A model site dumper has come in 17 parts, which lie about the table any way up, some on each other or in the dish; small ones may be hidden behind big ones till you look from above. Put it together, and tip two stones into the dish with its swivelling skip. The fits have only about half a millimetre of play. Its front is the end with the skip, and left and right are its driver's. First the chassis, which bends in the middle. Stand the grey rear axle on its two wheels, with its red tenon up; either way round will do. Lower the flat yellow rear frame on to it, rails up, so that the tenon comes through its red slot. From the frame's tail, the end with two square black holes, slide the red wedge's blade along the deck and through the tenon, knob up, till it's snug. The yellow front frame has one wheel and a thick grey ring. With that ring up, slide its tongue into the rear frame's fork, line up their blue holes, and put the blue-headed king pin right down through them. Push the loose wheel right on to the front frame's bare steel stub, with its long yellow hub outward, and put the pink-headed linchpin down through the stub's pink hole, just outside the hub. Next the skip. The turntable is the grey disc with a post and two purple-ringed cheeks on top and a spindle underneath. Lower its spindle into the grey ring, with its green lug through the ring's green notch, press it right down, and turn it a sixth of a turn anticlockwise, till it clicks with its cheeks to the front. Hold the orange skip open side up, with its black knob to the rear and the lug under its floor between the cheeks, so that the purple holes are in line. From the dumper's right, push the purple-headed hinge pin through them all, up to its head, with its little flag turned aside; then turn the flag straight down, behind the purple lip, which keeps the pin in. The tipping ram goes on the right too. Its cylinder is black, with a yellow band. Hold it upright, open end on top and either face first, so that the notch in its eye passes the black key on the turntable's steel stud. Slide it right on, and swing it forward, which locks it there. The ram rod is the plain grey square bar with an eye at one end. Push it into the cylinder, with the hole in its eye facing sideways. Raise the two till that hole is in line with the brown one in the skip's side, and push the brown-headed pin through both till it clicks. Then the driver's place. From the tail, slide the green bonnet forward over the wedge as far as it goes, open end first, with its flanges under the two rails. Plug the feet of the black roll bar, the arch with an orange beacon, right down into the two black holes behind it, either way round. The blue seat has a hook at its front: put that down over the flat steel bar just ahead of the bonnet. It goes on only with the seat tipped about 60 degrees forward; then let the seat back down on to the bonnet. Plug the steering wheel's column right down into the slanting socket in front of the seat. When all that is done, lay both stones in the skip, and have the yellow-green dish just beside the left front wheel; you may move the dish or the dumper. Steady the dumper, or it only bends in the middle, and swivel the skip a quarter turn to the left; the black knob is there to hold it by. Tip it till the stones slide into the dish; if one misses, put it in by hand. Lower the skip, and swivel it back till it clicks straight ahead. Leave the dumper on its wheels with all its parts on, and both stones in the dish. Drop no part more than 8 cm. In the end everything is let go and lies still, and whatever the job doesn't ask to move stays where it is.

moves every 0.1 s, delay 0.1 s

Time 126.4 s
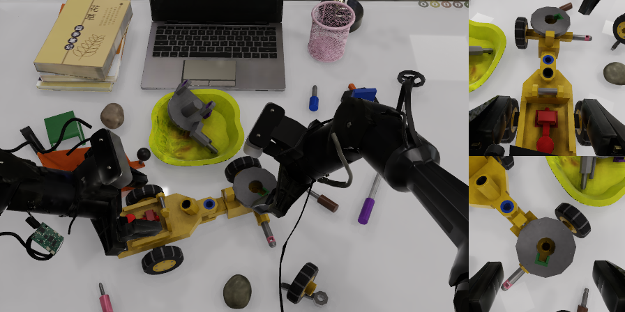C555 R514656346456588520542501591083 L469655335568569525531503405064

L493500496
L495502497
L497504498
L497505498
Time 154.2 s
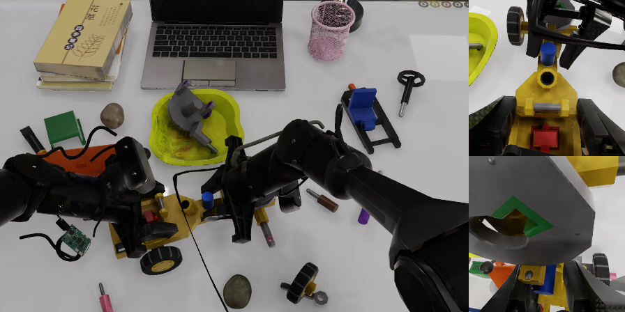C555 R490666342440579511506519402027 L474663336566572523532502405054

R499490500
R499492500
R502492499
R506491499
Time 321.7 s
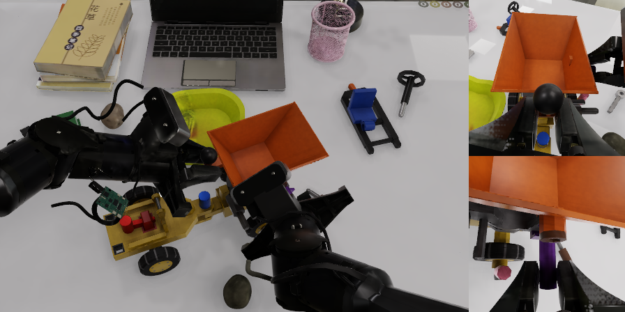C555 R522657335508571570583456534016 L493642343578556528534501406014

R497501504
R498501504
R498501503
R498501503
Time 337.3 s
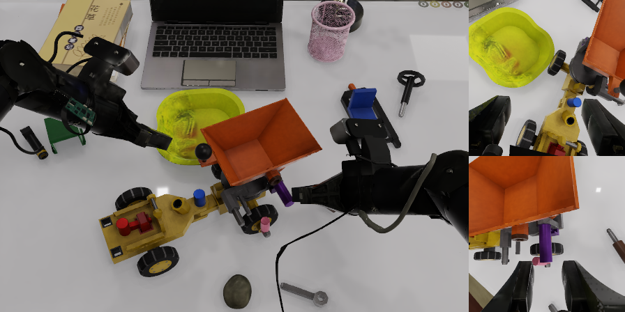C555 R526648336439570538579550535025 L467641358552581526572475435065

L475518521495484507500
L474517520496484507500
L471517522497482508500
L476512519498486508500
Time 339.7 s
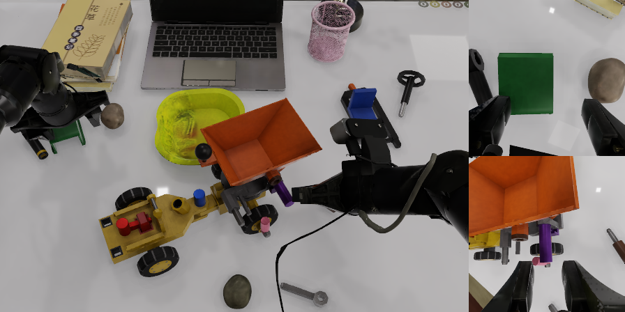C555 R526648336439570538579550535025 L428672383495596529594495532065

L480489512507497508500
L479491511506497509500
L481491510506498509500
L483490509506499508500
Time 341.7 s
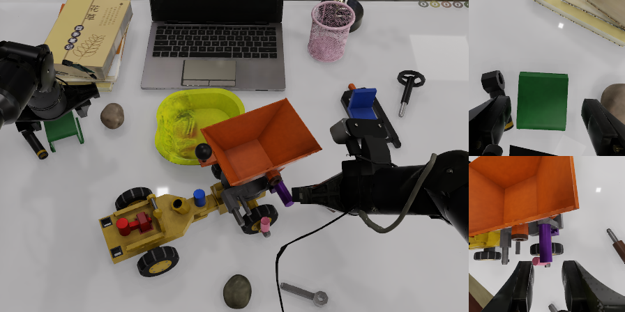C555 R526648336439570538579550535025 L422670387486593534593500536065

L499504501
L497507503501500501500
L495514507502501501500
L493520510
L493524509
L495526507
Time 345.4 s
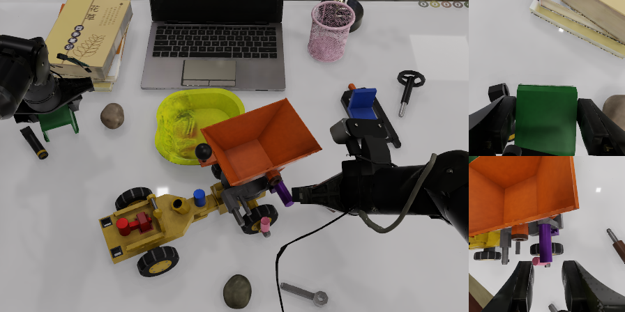C555 R526648336439570538579550535025 L419668389485592536593501536054

L508494467497484496490
L509493461496482496490
L509493458496481497490
L508495455496480497490
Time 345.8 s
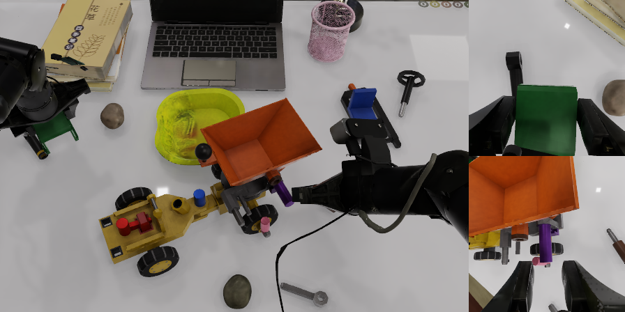C555 R526648336439570538579550535025 L421664379484594531585497552054

L505499464496485499490
L503503463496485499490
L501506459495484500490
L501509461495485500490
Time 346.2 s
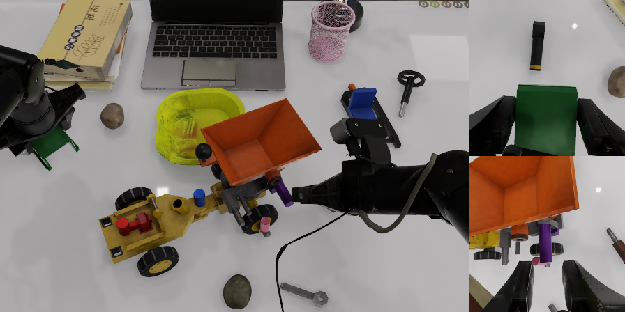C555 R526648336439570538579550535025 L423659367482595527574495567054

L500512461495485501490
L499517458495484501490
L498519460495485502490
L497522459496485502490
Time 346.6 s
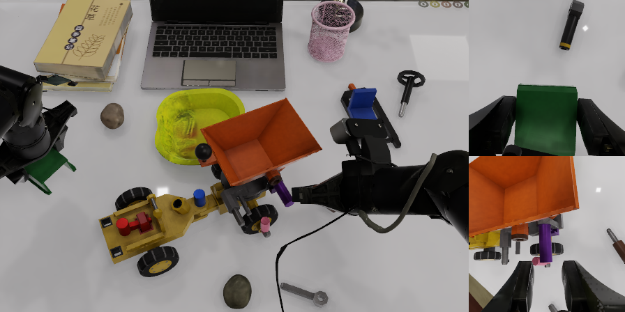C555 R526648336439570538579550535025 L424659353479595521559495581054

L496524458496485502490
L496526457495485503490
L495527455495485503490
L494527455495486503490
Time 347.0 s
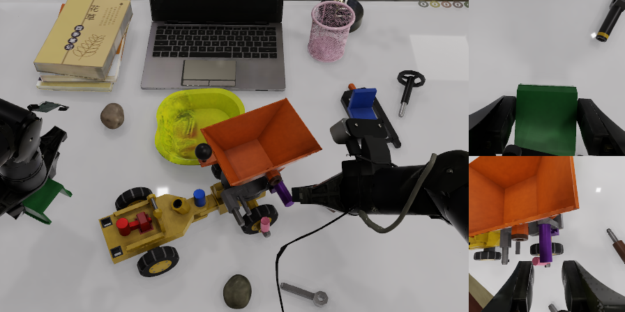C555 R526648336439570538579550535025 L423661342477595519546494588054

L492527457495487504490
L493523469494491504490
L493522473494493504490
L494522475493494504490
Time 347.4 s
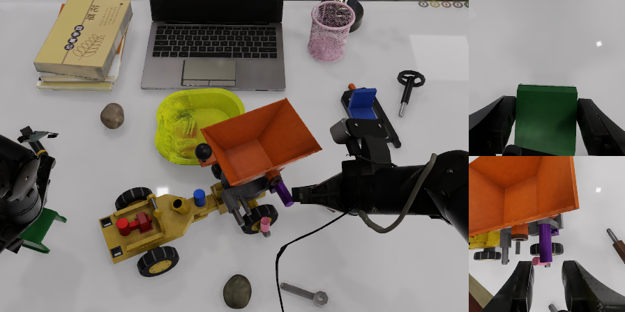C555 R526648336439570538579550535025 L422664332475595517534493594054

L493523474493495504490
L493522475492495505490
L493521478492496505490
L494520480492497505490
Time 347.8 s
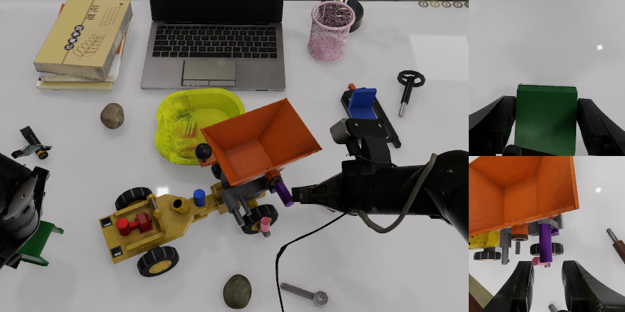C555 R526648336439570538579550535025 L422665327474595516528492596054

L494520481492498505490
L494520481492498505490
L493520481492497505490
L493519483492498505490
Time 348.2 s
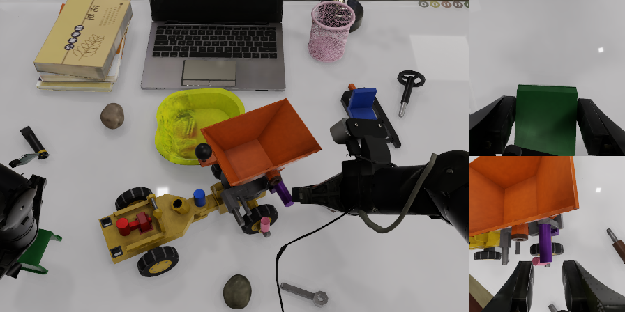C555 R526648336439570538579550535025 L421666324473595515525491596054

L494518485492499505490
L495517488492500505490
L495517489492500505490
L494517489491500505490
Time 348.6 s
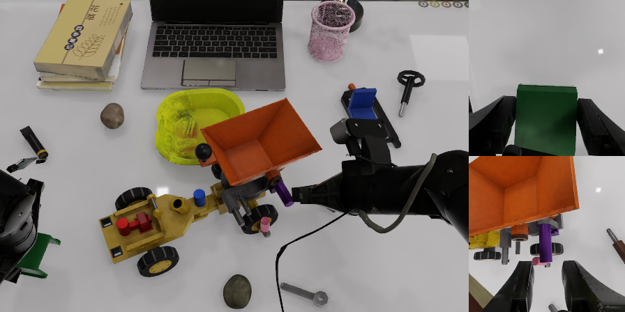C555 R526648336439570538579550535025 L421667323473595516523491597054

L494518489491500505490
L495516490492500504490
L496512491493500503490
L497507494496500502490
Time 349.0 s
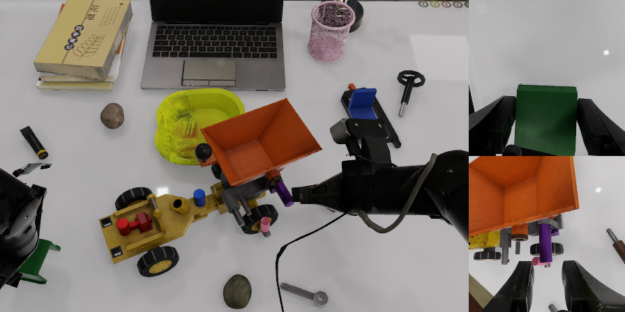C555 R526648336439570538579550535025 L420670321471595512524495597054

L498503496
L499501497
hold
hold
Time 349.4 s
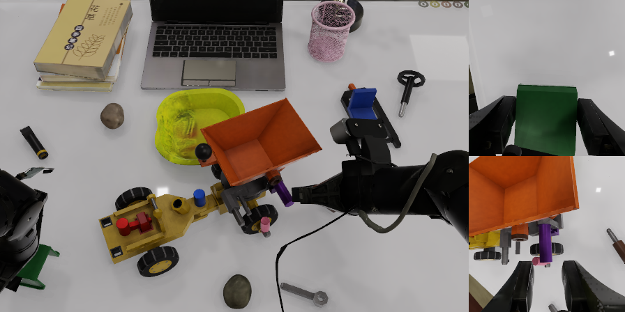C555 R526648336439570538579550535025 L420671320470595509524498597054

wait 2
L500503499499500500490
L501506498
L501507498
L501508499499501500490
L502508501
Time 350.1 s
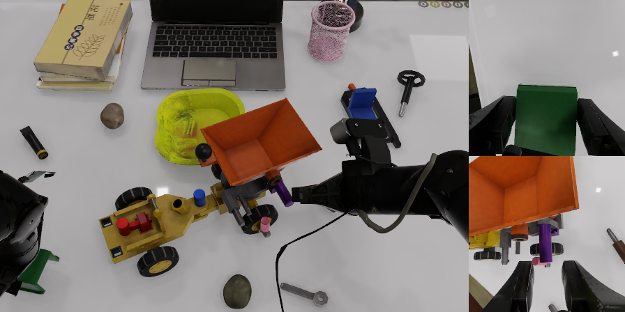C555 R526648336439570538579550535025 L420672319469595507524501597054

L502508503
L502507503
L502506503
L502504503
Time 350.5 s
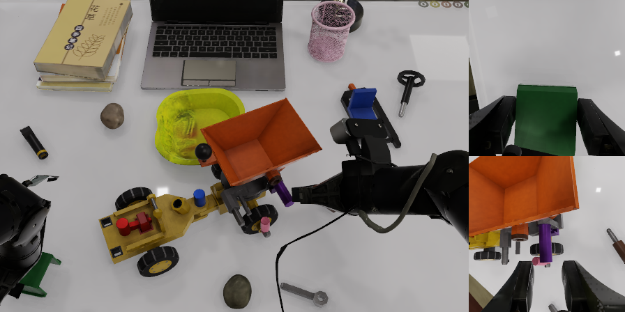C555 R526648336439570538579550535025 L420674318469595507525501597054

L502503503
L501502502
L501501502
L501501502
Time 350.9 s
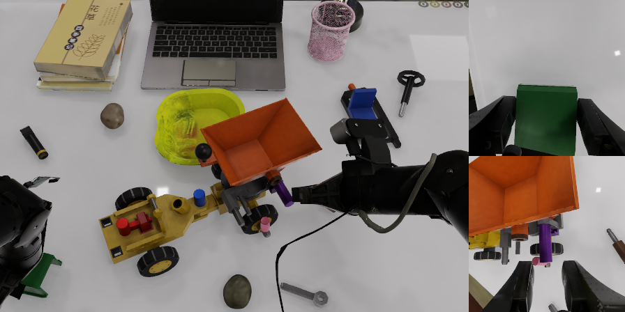C555 R526648336439570538579550535025 L420675318469595507525501597054

L502501503
L501501502
hold
hold
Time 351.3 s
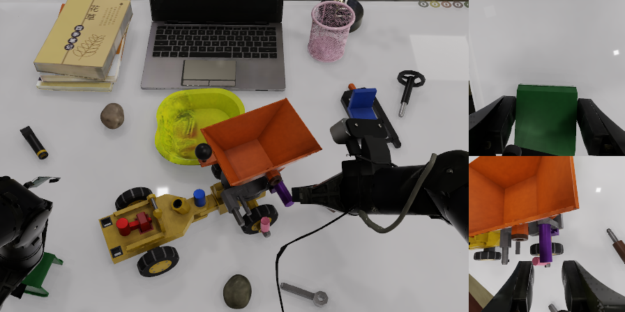C555 R526648336439570538579550535025 L420675319469595508525500597054

hold
L500500500500500500516
L500500500500500500516
L500500500500500500514
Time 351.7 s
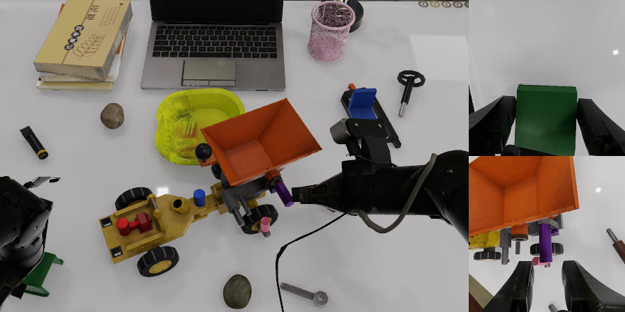C555 R526648336439570538579550535025 L420675319469595508525500597061

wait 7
L500499500
L502494500
L503489499
L506480498
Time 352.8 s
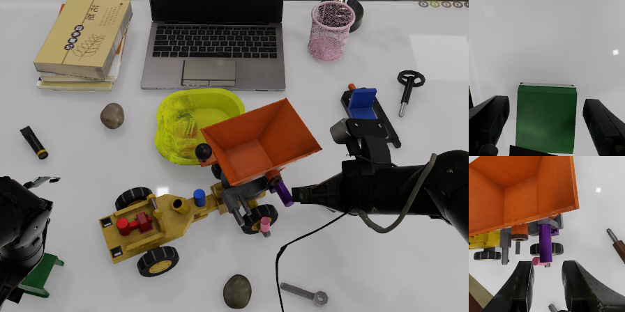C555 R526648336439570538579550535025 L420675319469595508525500597068

L509472498
L509472498
L507477497
L504485497
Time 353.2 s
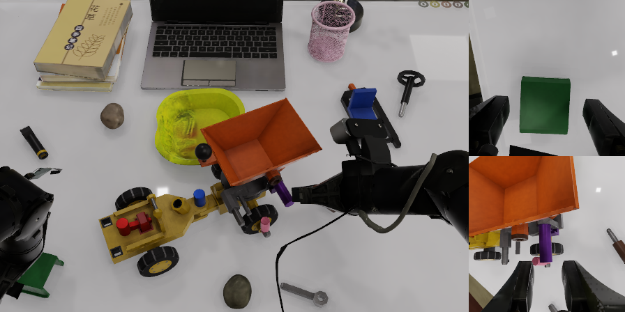C555 R526648336439570538579550535025 L422669319469595508525500597068

L503491498
L502494499
L502494500
L502494500
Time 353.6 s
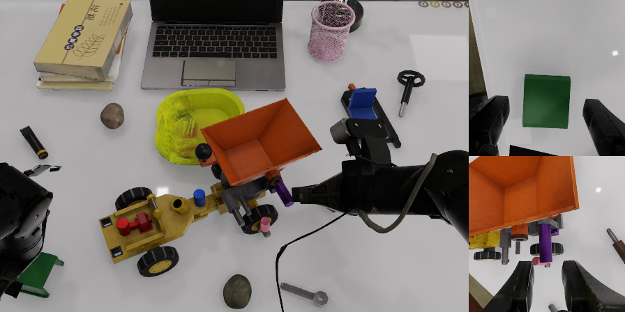C555 R526648336439570538579550535025 L423667318468595508525501597068

L502494500
L502496499
L501498499
hold
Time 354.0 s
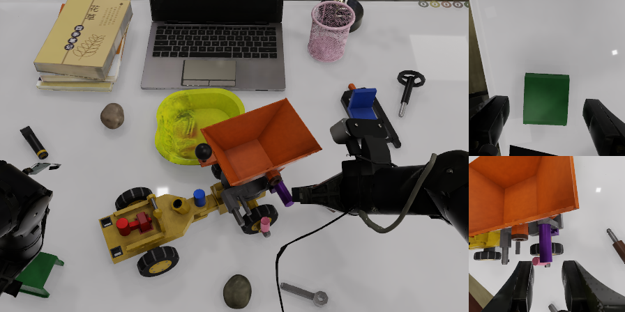C555 R526648336439570538579550535025 L423666318469595508525500597068

hold
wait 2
L500499505500501500500
L500498510500502500500
L499496523501506500475
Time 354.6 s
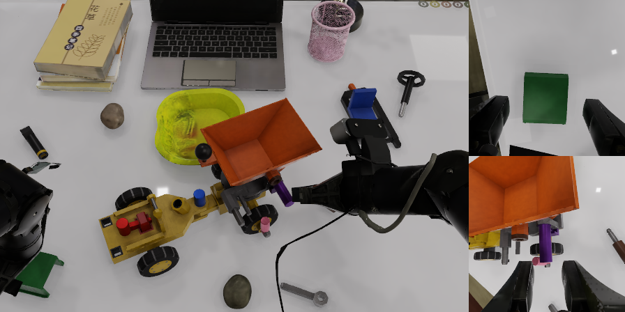C555 R526648336439570538579550535025 L423665319469595509526500597068

L498496532502508501475
L496497540502510502486
L494496544503511503500
L493496540503510503500
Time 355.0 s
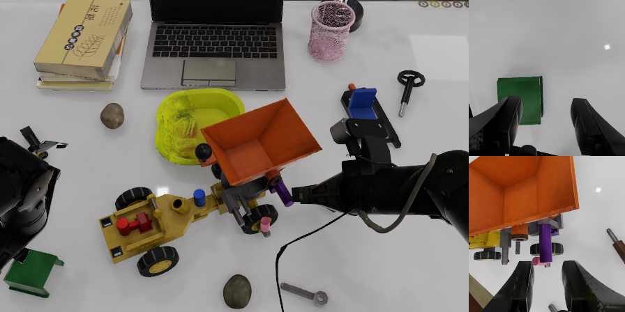C555 R526648336439570538579550535025 L424663330470595513536498593044

L491495541504511504500
L490494544505512504500
L489494546506512504500
L488496548506512505500
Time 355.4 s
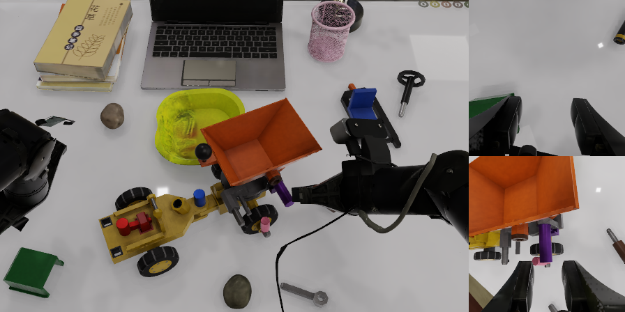C555 R526648336439570538579550535025 L422662340469594518545498589044

L487497549507512505500
L487498548507512505500
L485501549508513505500
L484503550508513506500
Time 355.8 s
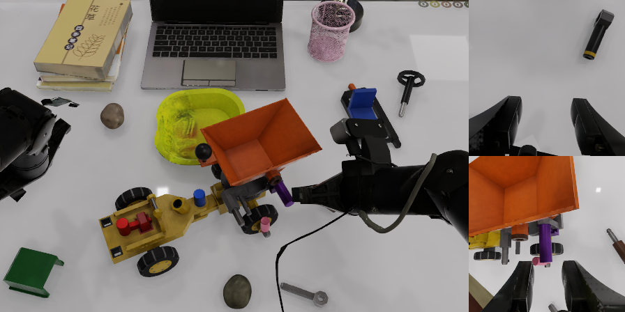C555 R526648336439570538579550535025 L419664353468592523555498583044

L484503549508513506500
L483504549508513507500
L484503547508513507500
L484501543509512506500
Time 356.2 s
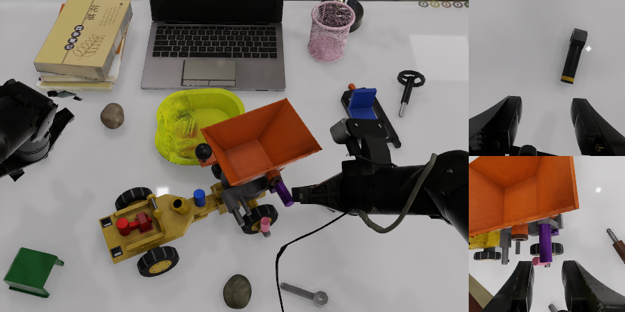C555 R526648336439570538579550535025 L414669366466589529565501576044

L488496534508509504500
L490493530509508503500
L491490528509508503500
L491490527509508503500
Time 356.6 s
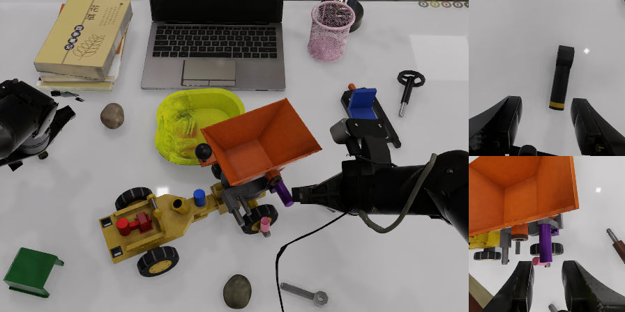C555 R526648336439570538579550535025 L411674373465588533571503570044

L492488526508507503500
L493487524508506502500
L494485522508505502500
L494485521509505502500
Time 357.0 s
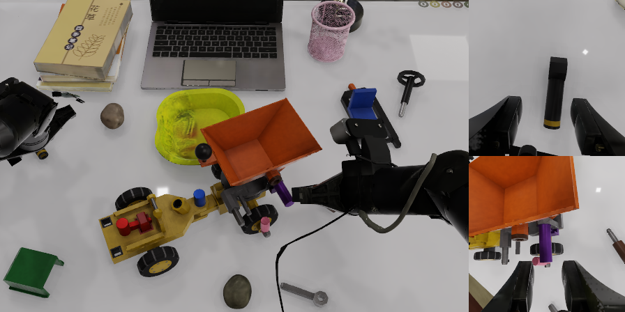C555 R526648336439570538579550535025 L409676377464587535575504566044

L494484521509505502500
L494484521509505502500
L495483519509504501500
L496481517509504501500
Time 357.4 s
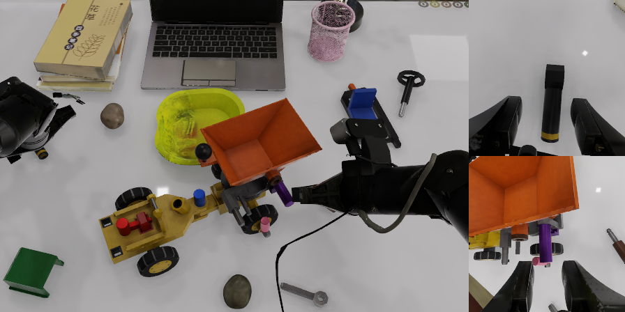C555 R526648336439570538579550535025 L408678379464586536576505564044

L497480515508503500500
L498479514508503500500
L498479514508503500500
L498480513508502500500
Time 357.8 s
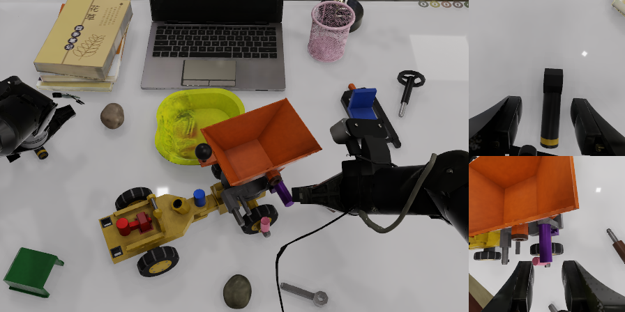C555 R526648336439570538579550535025 L408678380464586537577505563044

L499481511507502500500
L499483508506501500500
L500487505504501500500
L500493503
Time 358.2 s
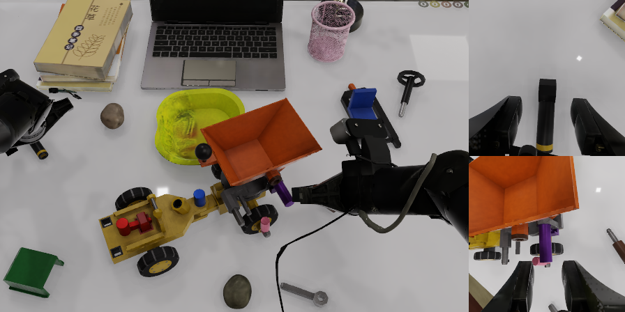C555 R526648336439570538579550535025 L407675383465584542578502562044

L500498501
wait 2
L499504501
L497508503
L494514505501501499500
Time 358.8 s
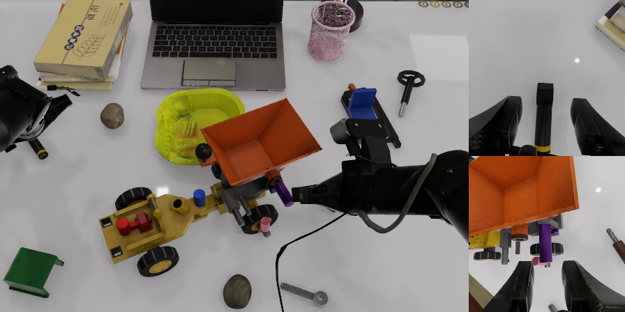C555 R526648336439570538579550535025 L407674383465583544578501562044

L493520507
L493524507
L494525506
L497519504
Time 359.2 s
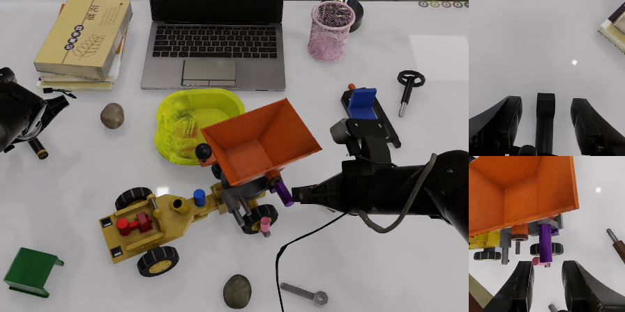C555 R526648336439570538579550535025 L405677386466582545579499561044

L499512503
L500508501
L500507501
L500507500499500500460
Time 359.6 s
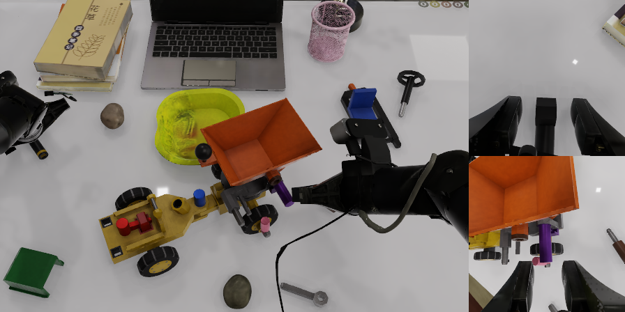C555 R526648336439570538579550535025 L404679387466582545579499561044

L500507500499500500460
L500505499499500500470
L500504499499500500483
L500504499499500500483
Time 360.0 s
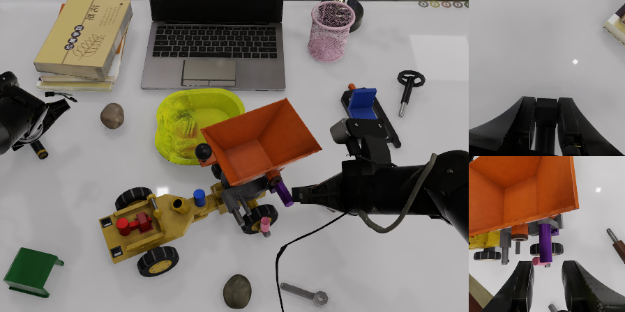C555 R526648336439570538579550535025 L404680387466582545579499561017

L500503499499500500483
L500503499
L500503499
L500494499
L500484498
L500477497
L500470498
L500472499
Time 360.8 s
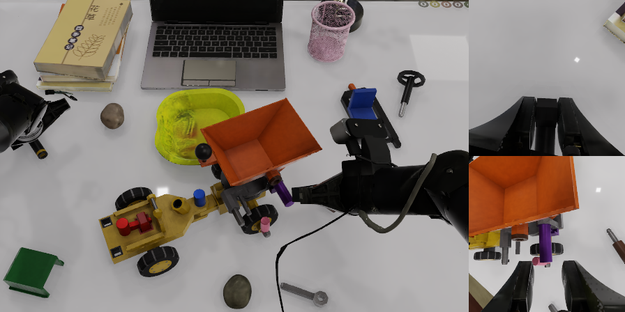C555 R526648336439570538579550535025 L404679387466583543580501561017

L500477500
L500483500
L500486500
L500486500
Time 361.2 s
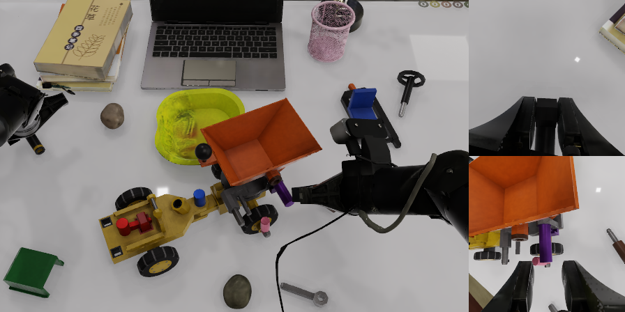C555 R526648336439570538579550535025 L404676387466584543580502561017

L500486500
L500488501
L500492501
L500496500
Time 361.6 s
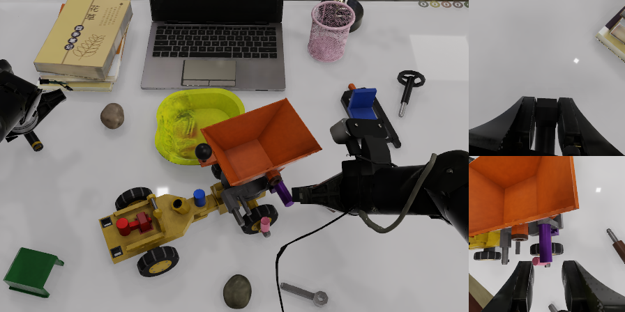C555 R526648336439570538579550535025 L404673387466583544579500561017

hold
hold
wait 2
R497497498499499499500 L504500496500499497490
R494495496498498499500 L509499493500498495490
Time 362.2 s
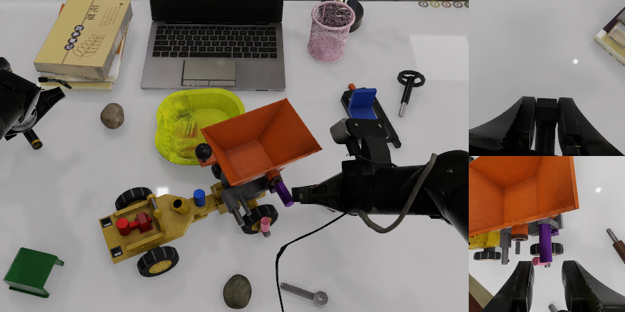C555 R526648336439570538579550535025 L404672387466583544579500561017

R487489491496497498516 L520497485499495490490
R481483487495495498516 L530496479499493485490
R478480484494494496509 L537495474498491482490
R479480483493495495500 L541495472498491481490
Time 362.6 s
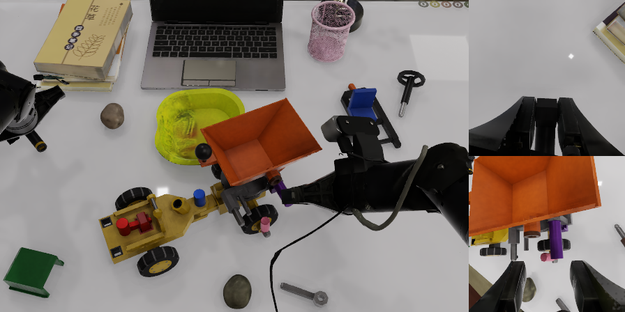C555 R522646334440573533579550534040 L408670382472586542575492566017

R484484486494497495500 L535497477498493484490
R483488485494498494500 L534499476498493484490
R481490483494498492500 L535499474497492483490
R483491486496498492500 L532500477497493485490
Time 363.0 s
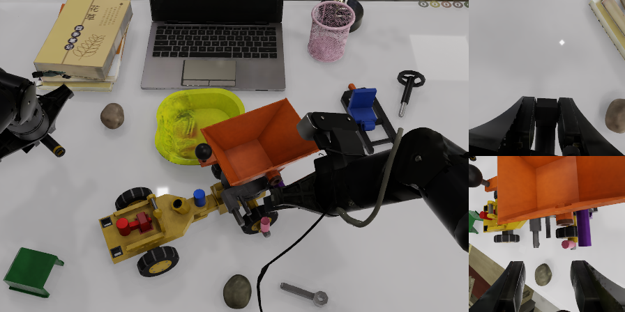C555 R516642328443579523581549534041 L419666374484590540567480572017

R482493485497499491500 L535499476496493484490
R481494484498499490500 L536499473495493483490
R482495487499500491500 L534501475495493485490
R483494488500501491500 L535501473494493484490
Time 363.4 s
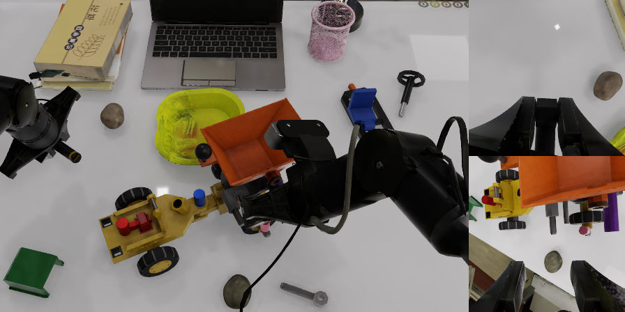C555 R509641322450585516584543533041 L428662367495593537557472577017

R483493489502502490500 L537501471494492483490
R485493492503502491500 L534502473494493484490
R484491493505503491500 L535501472493493483490
R483489494506504491500 L536500470492492482490
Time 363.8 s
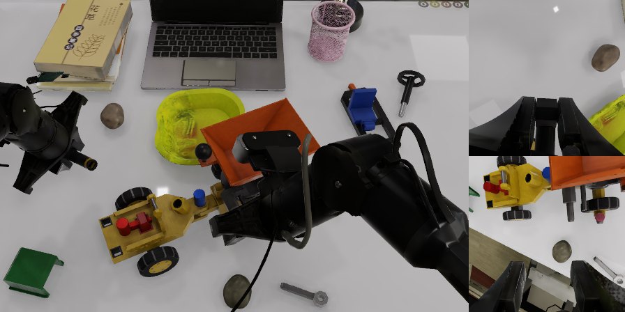C555 R504639316459590515588535532041 L437659359506594534547467582017

R485490496507504492500 L534502471492493484490
R485488497508505493500 L536501470491493483490
R483487498510505494500 L537501469491492482490
R485488500510505495500 L533502472491493484490
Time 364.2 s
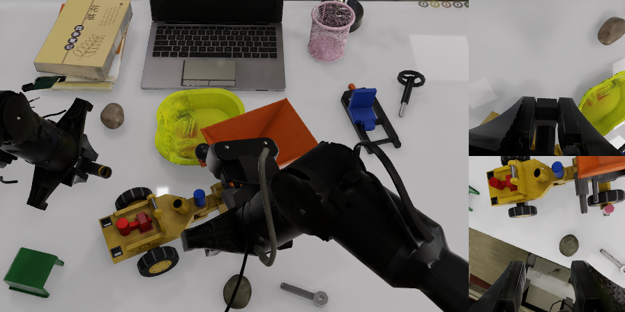C555 R498636311466592519591527530041 L445655351518593532536464586017

R483485500512506496500 L534501471490493483490
R481482500514506497500 L535500468489493482490
R485485504513505498500 L529504475490494486490
R483487504514506500500 L530503474489494485490
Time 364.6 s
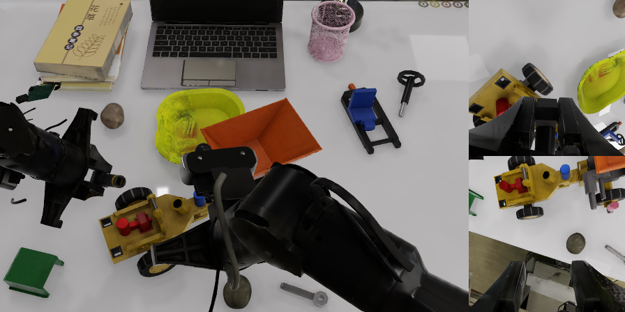C555 R493632307471592527594522526041 L453651342530591529526463589017

R480490503516507502500 L532501471488493484490
R477492503517507503500 L536499465486493481490
R476494504517506505500 L538497462485493479490
R482497507515503504500 L531501470487494483490
